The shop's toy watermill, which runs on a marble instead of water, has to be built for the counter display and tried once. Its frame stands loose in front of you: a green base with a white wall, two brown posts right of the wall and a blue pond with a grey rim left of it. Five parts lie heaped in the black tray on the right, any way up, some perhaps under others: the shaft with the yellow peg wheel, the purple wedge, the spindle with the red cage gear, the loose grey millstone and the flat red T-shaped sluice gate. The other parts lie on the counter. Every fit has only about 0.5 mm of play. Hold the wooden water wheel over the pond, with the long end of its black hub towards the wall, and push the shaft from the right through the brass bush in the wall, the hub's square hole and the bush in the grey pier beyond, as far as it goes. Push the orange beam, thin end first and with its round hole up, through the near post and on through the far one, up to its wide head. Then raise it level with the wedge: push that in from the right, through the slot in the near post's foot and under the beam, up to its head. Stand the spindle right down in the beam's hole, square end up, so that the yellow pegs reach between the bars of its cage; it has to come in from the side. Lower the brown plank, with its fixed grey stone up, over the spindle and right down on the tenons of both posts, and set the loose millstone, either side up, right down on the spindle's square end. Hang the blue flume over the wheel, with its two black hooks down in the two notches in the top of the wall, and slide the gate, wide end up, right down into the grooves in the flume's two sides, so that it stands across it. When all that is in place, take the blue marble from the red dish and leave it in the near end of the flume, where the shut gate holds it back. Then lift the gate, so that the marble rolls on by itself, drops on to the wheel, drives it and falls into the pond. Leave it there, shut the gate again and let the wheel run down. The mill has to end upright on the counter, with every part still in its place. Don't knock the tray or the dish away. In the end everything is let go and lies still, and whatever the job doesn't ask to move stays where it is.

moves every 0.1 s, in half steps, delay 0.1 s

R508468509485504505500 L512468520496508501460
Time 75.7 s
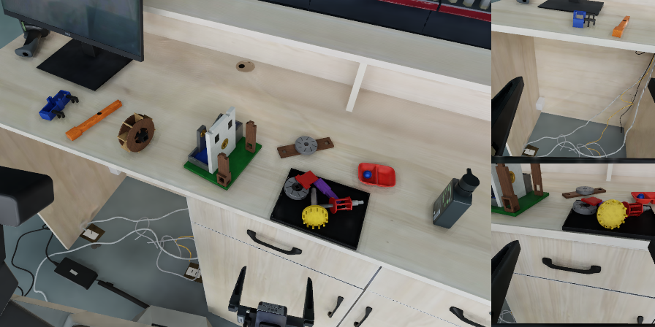C551 R516657313519495598598499481106 L351661348522497597597493478106

R516436517469508508500 L526434539492516500460
R521430531463510510500 L543438550488520502460
R521452541463508510500 L553454548490518502478
R523464542465508509500 L545466550492512502491
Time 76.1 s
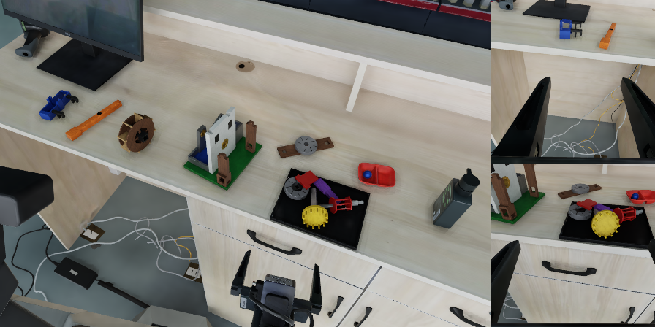C551 R518645317523513597597501477106 L357651357531502595595494469051

R526468548469508508500 L556474546492512502500
R529470553471508508500 L564478542495514503500
R522476559469504508500 L573484538495520503500
R505486546478496504500 L545488530496510503500
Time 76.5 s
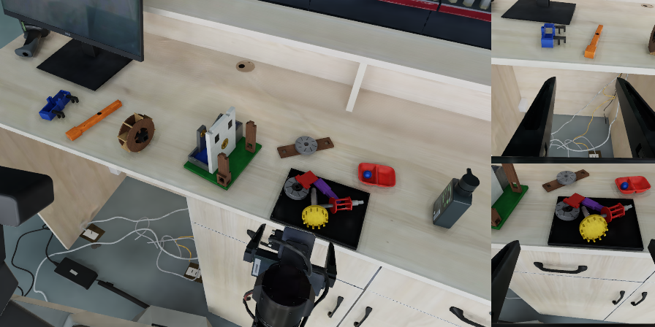C551 R523638325526531591596501472106 L367647366538507592592494462050

R516492548478502504500 L548494525496508503500
R525494552477504507500 L561494526496510503500
R532486565475506507500 L574498532495512503500
R526502546478506504500 L551498522496508501500
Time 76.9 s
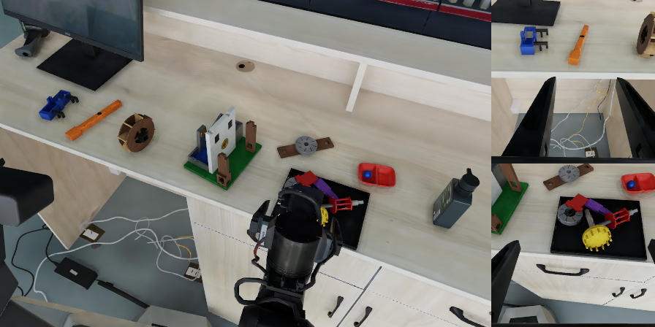C551 R527634334526543586595502470106 L378646371543511590590496457050

R524506548480504504500 L553504518498508502500
R529508551479504506500 L561506520500508502500
R533502563479506506500 L574512524496510503500
R526512546481504506500 L552508516496506503500
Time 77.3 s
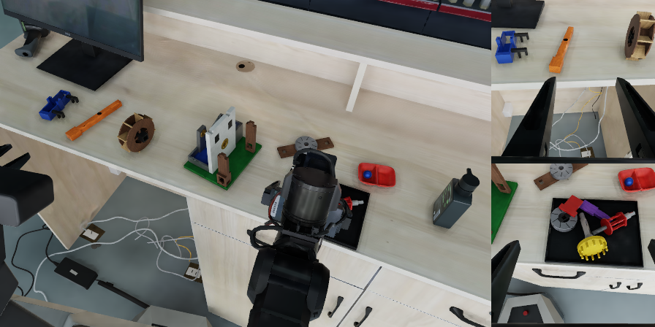C551 R531634343527554580595501467106 L389648375547514587588498453050

R523516544483502506500 L552508514500506500500
R528518547481504506500 L562510516500506500500
R532516555480504504500 L573520520496506503500
R523520540484502503500 L551512512
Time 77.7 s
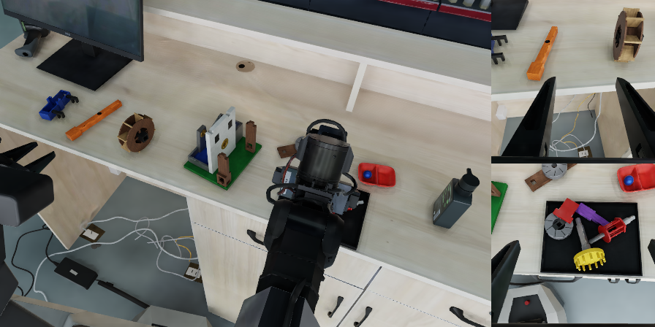C551 R536635352526562574594501465106 L400651379549516585587499450050

R522524536485504505500 L549514512500506500500
R524524538485504505500 L559520517
R527522543484504503500 L567528519498506500500
R521526534486502503500 L551524512
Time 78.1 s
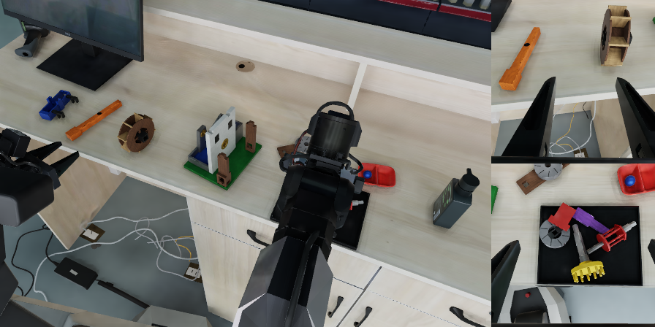C551 R540638358526569568593501463106 L410656382551517584585500448050

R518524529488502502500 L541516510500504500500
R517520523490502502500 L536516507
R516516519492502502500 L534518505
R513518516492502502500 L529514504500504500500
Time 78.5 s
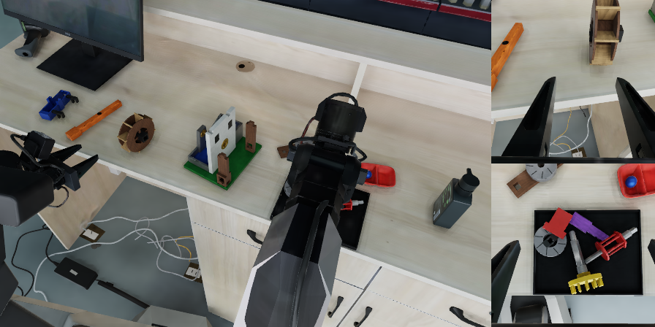C551 R542641363525573563593501462106 L416660384553518583584501446050

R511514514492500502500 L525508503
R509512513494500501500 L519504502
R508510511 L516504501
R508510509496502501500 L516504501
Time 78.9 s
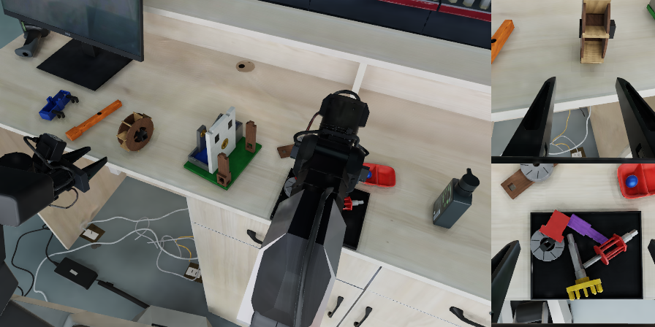C551 R544643365525575561592501462106 L420662385553518583584501446050

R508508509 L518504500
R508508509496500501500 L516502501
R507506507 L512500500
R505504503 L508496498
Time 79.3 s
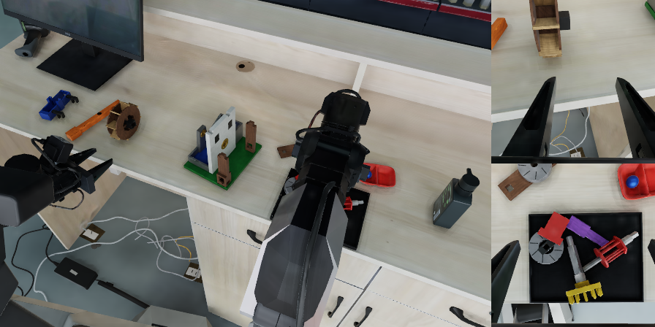C551 R545644366525576560592501461106 L422664385554518582584501445050

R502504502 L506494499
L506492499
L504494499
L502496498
